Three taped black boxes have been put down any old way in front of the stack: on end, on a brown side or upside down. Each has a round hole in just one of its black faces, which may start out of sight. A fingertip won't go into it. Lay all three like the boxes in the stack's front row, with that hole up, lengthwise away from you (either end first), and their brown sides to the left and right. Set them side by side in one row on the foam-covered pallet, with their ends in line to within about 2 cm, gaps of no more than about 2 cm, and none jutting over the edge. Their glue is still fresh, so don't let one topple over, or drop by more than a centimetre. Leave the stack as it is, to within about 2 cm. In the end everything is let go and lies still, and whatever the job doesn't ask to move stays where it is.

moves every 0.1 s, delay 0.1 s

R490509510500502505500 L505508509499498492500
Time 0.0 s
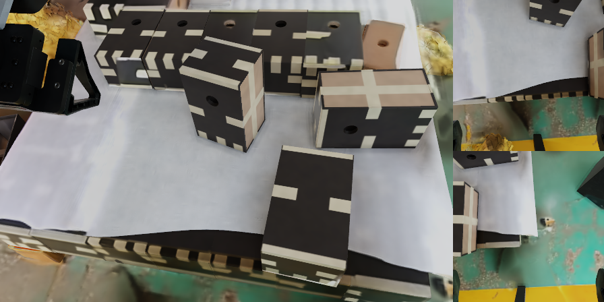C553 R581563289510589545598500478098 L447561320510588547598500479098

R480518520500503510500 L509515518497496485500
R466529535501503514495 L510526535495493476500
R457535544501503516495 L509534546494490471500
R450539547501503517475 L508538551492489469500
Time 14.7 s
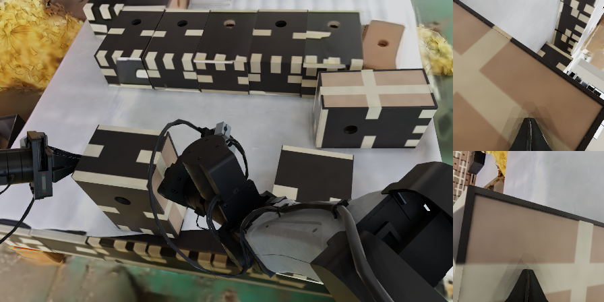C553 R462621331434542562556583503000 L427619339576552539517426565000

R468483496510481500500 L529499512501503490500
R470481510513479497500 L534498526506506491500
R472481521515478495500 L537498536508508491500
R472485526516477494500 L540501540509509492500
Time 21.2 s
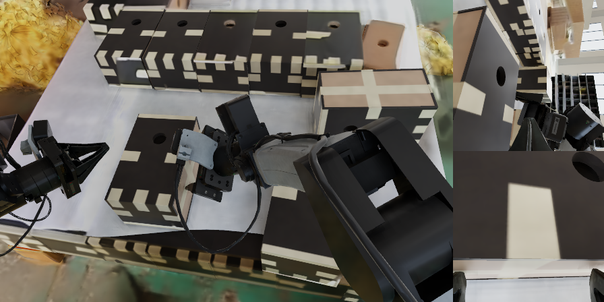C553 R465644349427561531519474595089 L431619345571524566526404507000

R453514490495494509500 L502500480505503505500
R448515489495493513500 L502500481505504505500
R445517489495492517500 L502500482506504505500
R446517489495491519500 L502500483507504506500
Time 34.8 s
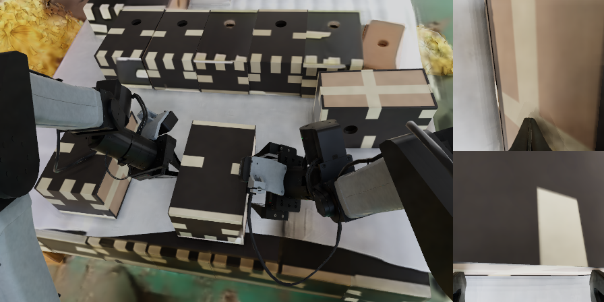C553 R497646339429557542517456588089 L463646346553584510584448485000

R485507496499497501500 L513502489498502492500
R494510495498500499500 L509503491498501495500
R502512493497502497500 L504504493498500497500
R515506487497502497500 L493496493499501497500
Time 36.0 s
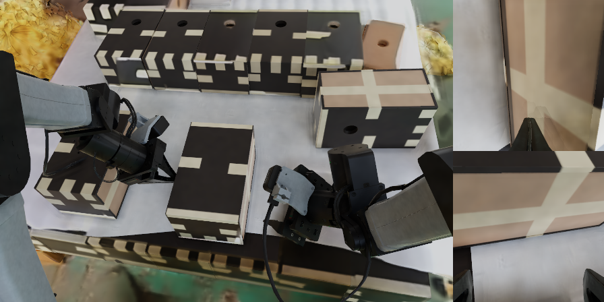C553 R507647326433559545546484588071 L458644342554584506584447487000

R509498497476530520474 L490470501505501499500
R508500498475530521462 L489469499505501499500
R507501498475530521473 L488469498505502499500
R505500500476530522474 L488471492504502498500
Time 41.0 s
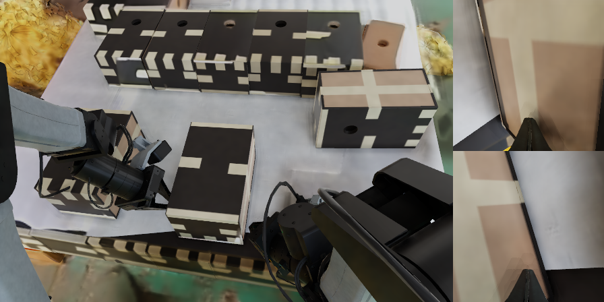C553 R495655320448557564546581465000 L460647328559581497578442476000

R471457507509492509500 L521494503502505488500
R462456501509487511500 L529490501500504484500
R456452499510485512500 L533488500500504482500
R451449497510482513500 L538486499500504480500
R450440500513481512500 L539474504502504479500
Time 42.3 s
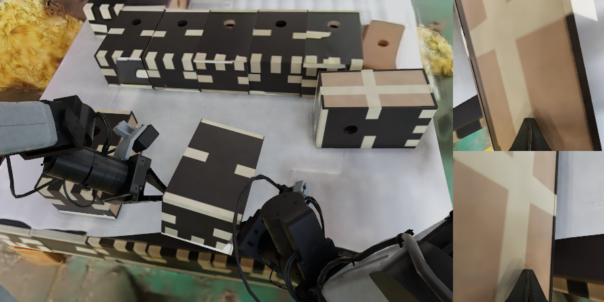C553 R492640310448562559566573482000 L460629322564577507576439479000

R459421463526476501500 L517474450489491483500
R461421464525477502500 L516475450489491484500
R462421467525479504500 L515476451489491484500
R463421469524480506500 L515476455489491485500
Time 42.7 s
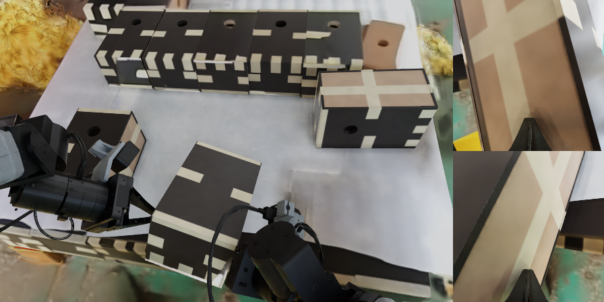C553 R489633296448564556578563500000 L458622308565575511576436491000

R462421470523479507500 L515476458489491485500
R463421482520480509500 L516473476493494486500
R463421494518480511500 L516471492496496487500
R467436511514481510500 L520475510497500486500
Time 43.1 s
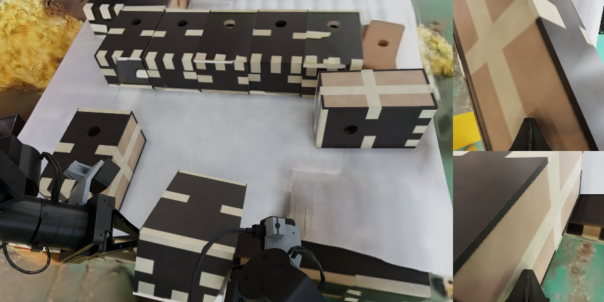C553 R490626289449565557583554512000 L457616299564576511576435502000

R468447524511481508500 L521478525498502487500
R471449536510482508500 L525480534500504486500
R473453541511481508500 L528482537501505486500
R476461543511481507500 L533486535500506485500
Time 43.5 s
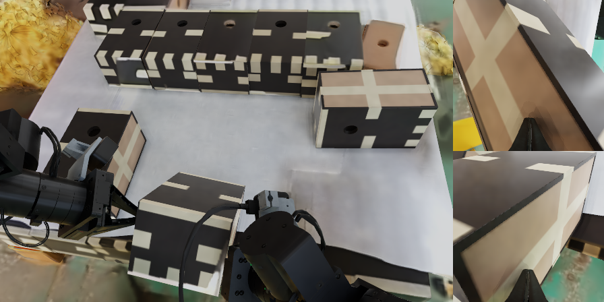C553 R489620300447564556583552519000 L456612311563576515577437498000

R477469541510481505500 L536491533499507484500
R476476538510480504500 L539495533499508484500
R475481535509478503500 L541499532499508484500
R475483525507479503500 L540499523498508484500
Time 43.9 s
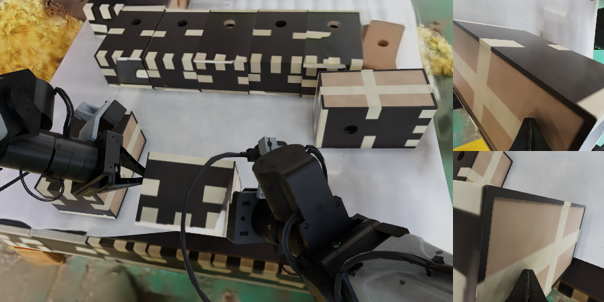C553 R492618318448563558585548524000 L458611327563575519577438490000

R474484516505480504500 L539499513496508484500
R471482502504482506500 L537498501495508485500
R469481494504483508500 L535497495495508485500
R468480489503483508500 L533497491494507485500
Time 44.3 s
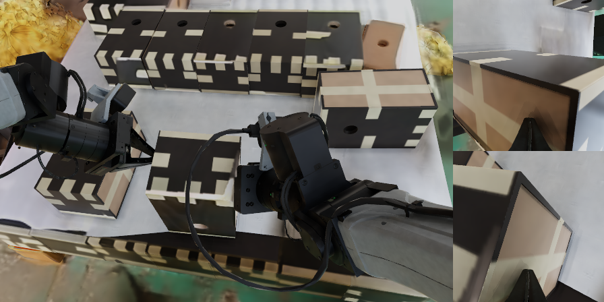C553 R494619324449564558586544527000 L460612333564574520577437488000

R468480489503483509500 L533497490494507485500
R467480489503483509500 L533497490494507485500
R467480489503484509500 L533497490494508486500
R467480489502484509500 L533497490494508486500
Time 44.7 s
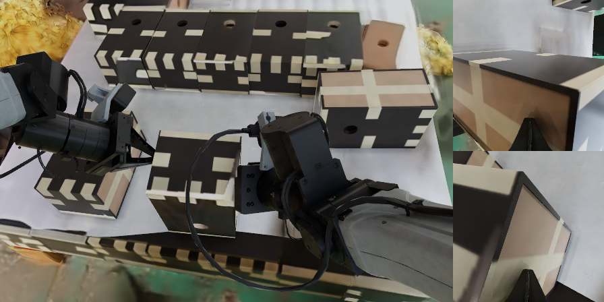C553 R494619324449564558586543528000 L460612333564574520577437488000

R467480489502484509500 L533497491494507486500
R467480489503484509500 L533497490494507486500
R467480488503484510500 L533497490494507486500
R467480488503484510500 L533497490494508486500
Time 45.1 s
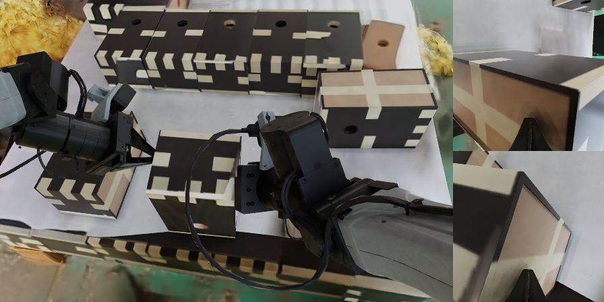C553 R494619325449564557586543528000 L460612333564574520577437488000

R464483491502485509500 L526498497496507487500
R461485494501486508500 L520499505497507488500
R457485497501486508500 L517499508497507488500
R453485496501486509500 L515497510497507488500
R450484495501486509500 L515494510498506488500
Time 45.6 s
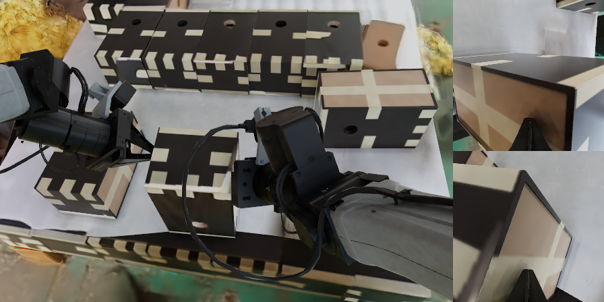C553 R492619328450564558586543527000 L458614336564575518577437490000

R449484494501485509500 L516492513500506487500
R462486494501488507500 L513492510500505489500
R475488495501492505500 L510492508501503491500
R487490498502496503500 L508494505501502494500
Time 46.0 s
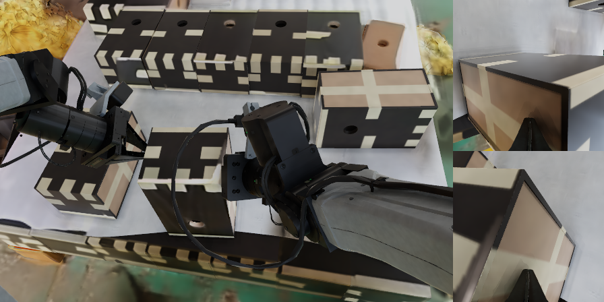C553 R489620330450565558587542527000 L455616338562577516579439492000

R497491502502499502500 L503498504500502496500
R521491493499496505500 L501498490506503498500
R545491485496493509500 L500497477511505499500
R541493485498495508500 L496498478512507497500
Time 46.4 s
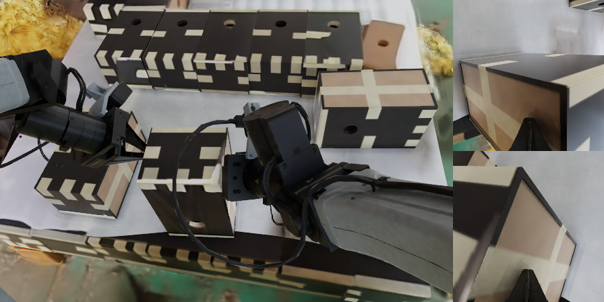C553 R494621329448565555585545527000 L454616336561577519579440488000

R524492492504498506500 L492500489511508495500
R501494493509496505500 L489503502514510490500
R499497493510496505500 L483504507517510489500
R499497494511496505500 L484505509522512486500
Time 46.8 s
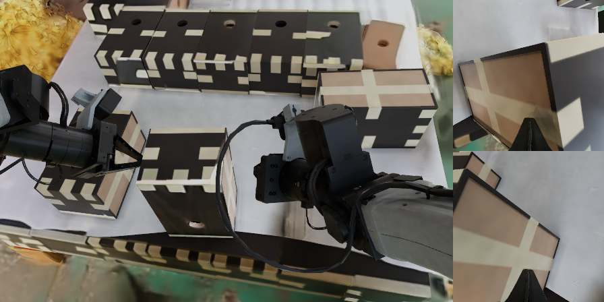C553 R500620329444558559582549529000 L451615334567570524574437475000

R500497495511497504500 L486502510527513485500
R498499495510497504500 L492499506530513483500
R495502495510497503500 L496499501531512483500
R493507493506498502500 L504501495522509484500
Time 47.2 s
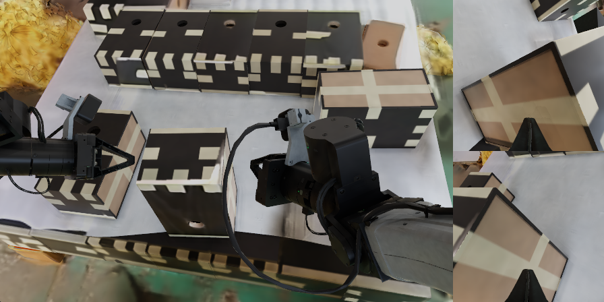C553 R499616330440544567578549538000 L447615335580551532560436453000

R491511491503498500500 L510503491514506486500
R490511497 L514506494506503491500
R490511503 L515509499501501494500
R492508506501500500500 L513509502499500497500
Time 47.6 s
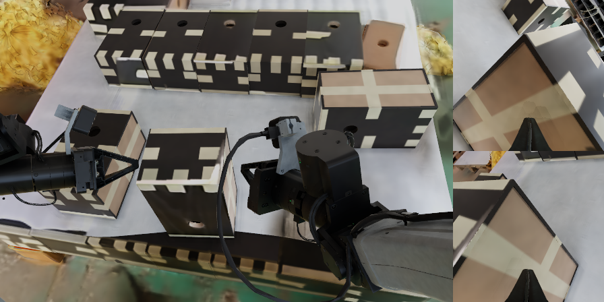C553 R494620328438544565577548541000 L450616333585540533552437442000

R492499509503501501500 L514507502498500497500
R494493509504501501500 L510504501499500497500
R495493507503501501500 L508501501499501498500
R498493506503501501500 L505499501
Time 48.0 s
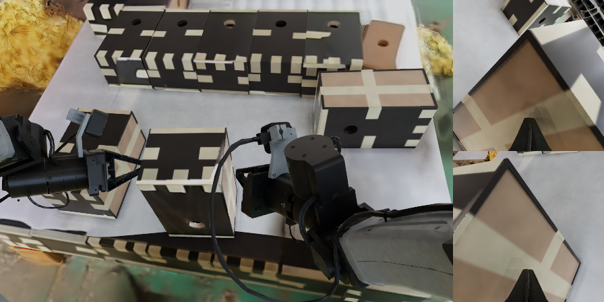C553 R492622330438544565577548542000 L453618334586540533552436443000

R499493505503501501500 L503499501
R499493505 L502499501
R499493505 L502499501
R499493505 L502499501
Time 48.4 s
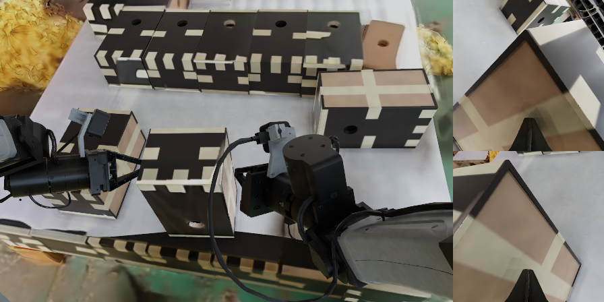C553 R492622330438543565577548542000 L454618334586540532551436443000

R500495503 L502499501
R500497502
hold
hold
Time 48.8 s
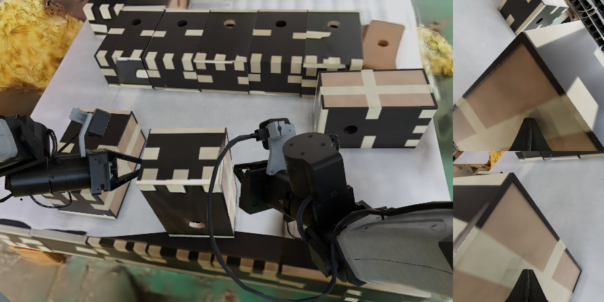C553 R492621331438542566577547542000 L454618334586539532551436442000

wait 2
R495499500500499501500 L501500499499498499500
R489499500 L502500497498497499500
R484498495499495501500 L506499493497498498500
R481498491499493502500 L509497494498500497500
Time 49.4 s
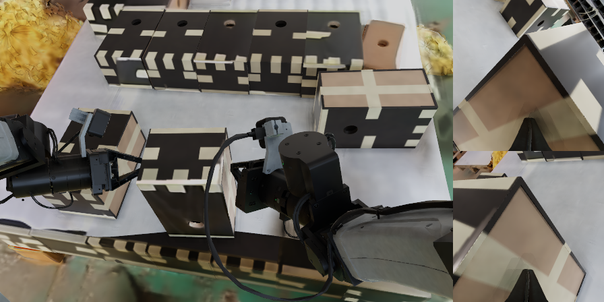C553 R489620331436541566576548544000 L454618334586539534552436443000

R479497487499490503500 L512495494500502496500
R472495482499487503500 L516494493500504495500
R470492477503488501500 L518498497495506493500
R467489471506488498500 L519503501489507492500
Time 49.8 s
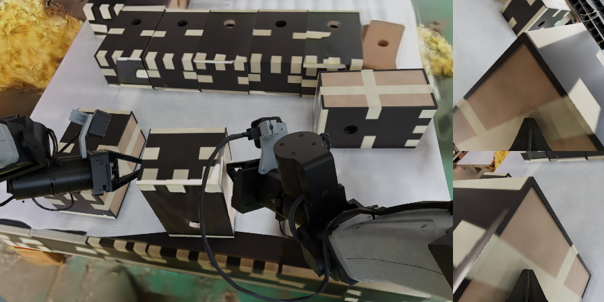C553 R489620331437541566576547544000 L454618334585539534552436444000

R467481477510489496500 L521504507489510493500
R466474483513488494500 L522506509491512496500
R468480492509484495500 L526503514503514500500
R473485504506482496500 L531500516512516502500
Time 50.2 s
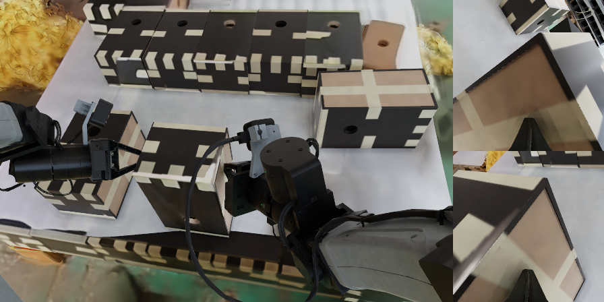C553 R488619332443542571582537543000 L454618340587541527548431447000

R474484513505480496500 L534499520518517504500
R474485518505479497500 L536501523520518505500
R473488519505477497500 L537505524520518505500
R471490519505476497500 L538508525519518505500
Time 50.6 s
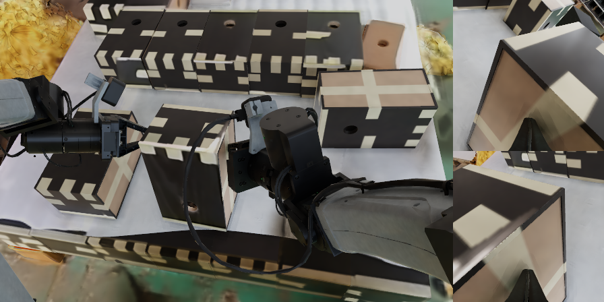C553 R490618343446546570584530546000 L457616352585544528548453426000

R468491520506474497500 L541509525519519504500
R464491521506473497500 L545510526519520504500
R461492520507472497500 L548512526518521503500
R458493519508471498500 L551513524517521502500
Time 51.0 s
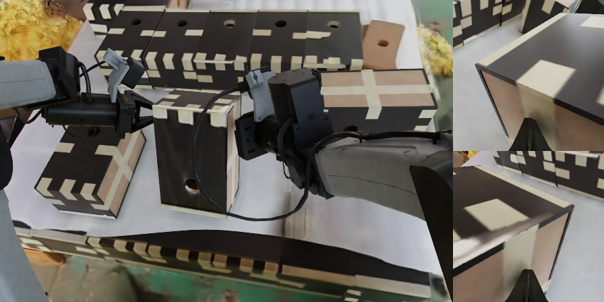C553 R494620358446551567584522550000 L460619366582549529544479413000

R455494517509470499500 L553516522516521501500
R453495516509470500500 L555517520515522500500
R450497513509469500500 L557521518513522499500
R448498511509469500500 L559523515513522499500
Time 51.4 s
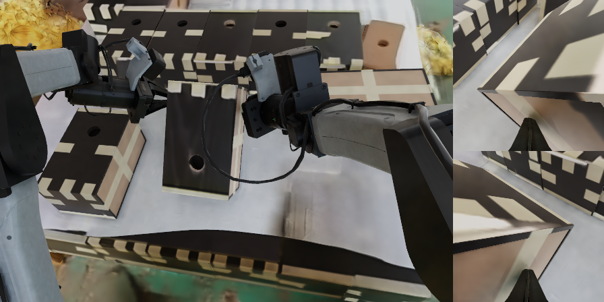C553 R497627372447555564581513557000 L463626380578555530536500407000

R446502508509469501500 L561527511511522498500
R445505505509469501500 L562530508510523498500
R443506500509469502500 L563533502509523497500
R442506496508469503500 L564533497507522496500
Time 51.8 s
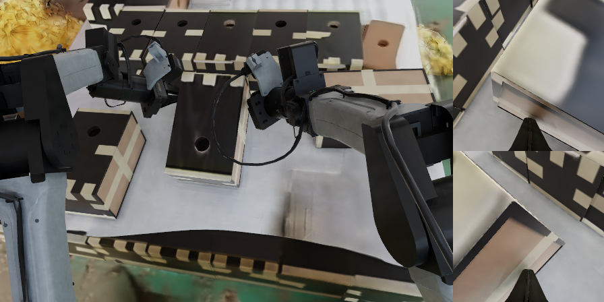C553 R499637383447559561577505563000 L465637390574560531528516405000

R441504490507470504500 L562530490504521495500
R441502485506471504500 L562528486502520494500
R439493466505471504500 L554518469501519495500
R435484449505470503500 L547508454500517496500
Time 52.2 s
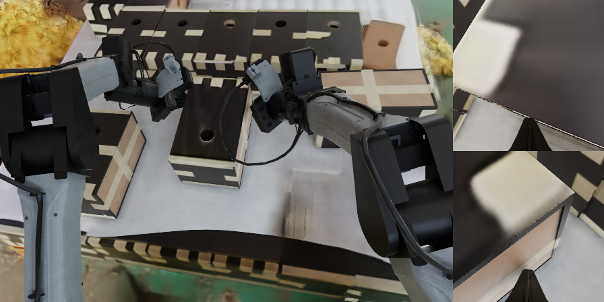C553 R500647387447562557573499568000 L466647393570564531521523405000

R433478437506469503500 L541501442499516496500
R431464435508469503500 L538489443501516495500
R431462434508469503500 L534487445502515495500
R431461435509469503500 L530487446503515495500
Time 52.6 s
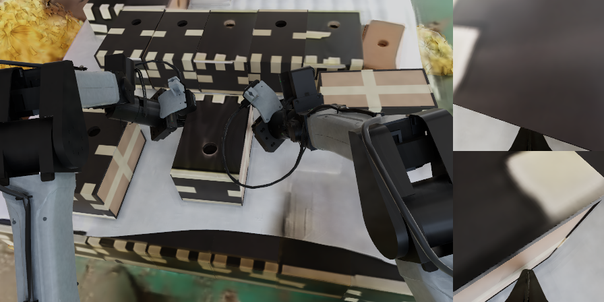C553 R500651375448567553566493574000 L465650380567569528515525404000

R431461434509468504500 L528487445502514494500
R432460434509468505500 L527487446502513494500
R433460439508469507500 L528486453501512493500
R434461445507471508500 L529486459501512492500
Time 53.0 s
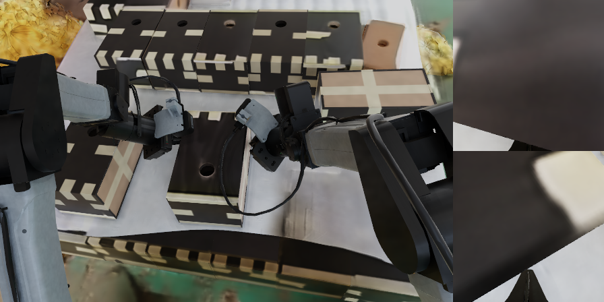C553 R498651363448569550558485580000 L462650366563573527510527404000

R444469460505477508500 L527491474501510491500
R454476471503482508500 L524495484500508491500
R459483476502484508500 L521500488499507492500
R464490477500485507500 L518505488498506493500
